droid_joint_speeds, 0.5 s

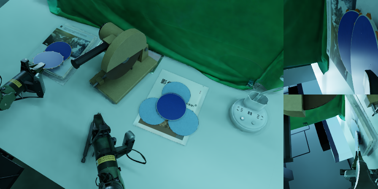R joints 45 97 -21 -3 -62 106, 273 -12 144, 67 72 -18, -31 4 -95, 26. L joints 5 105 -18 -1 -65 92, 372 347 74, 94 13 -32, -32 -5 -95, 3. Camera 106 -265 829, 41 23 -88, 50 -87 1

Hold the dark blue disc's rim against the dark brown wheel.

[0.00, 0.00, 0.00, 0.00, 0.00, 0.00, 0.74, -0.07, -0.32, 0.02, 0.12, 0.31, -0.07, 1.00]
